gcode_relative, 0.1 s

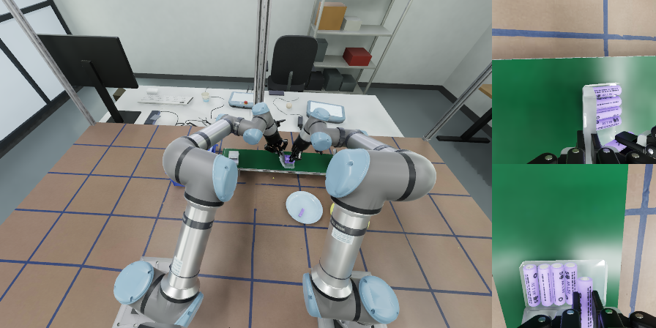R 647 -190 120, 1 24 -97, -100 2 -1, 14. L 671 -128 134, -1 -43 -90, -2 -90 43, 9. Camera -115 29 936, 66 3 -75, 6 -100 2

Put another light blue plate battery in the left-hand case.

T1 G91 G1 X-0.1 Y0.2 Z-2.6 A0.0 B0.0 C0.0 S0.0
T2 G91 G1 X0.0 Y0.0 Z0.0 A0.0 B0.0 C0.0 S0.0
